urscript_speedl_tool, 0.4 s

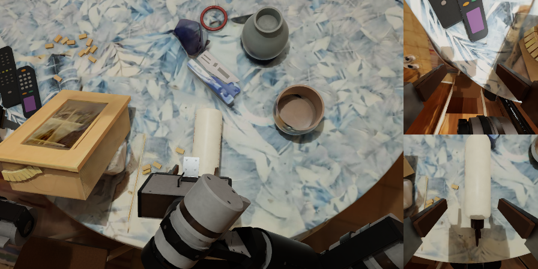R -69 647 50, 2 91 41, 100 1 -7, 74. L -504 648 152, 1 100 -2, 100 -1 -6, 74. Camera 743, -9 98 19, 100 9 0

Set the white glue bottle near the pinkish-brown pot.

speedl(in_tool([0.039, 0.033, 0.123, 0.18, 0.00, 0.09]), a=5) # right
rq_move(0) # right
speedl(in_tool([0.000, 0.000, 0.000, 0.00, 0.00, 0.00]), a=5) # left
rq_move(0) # left
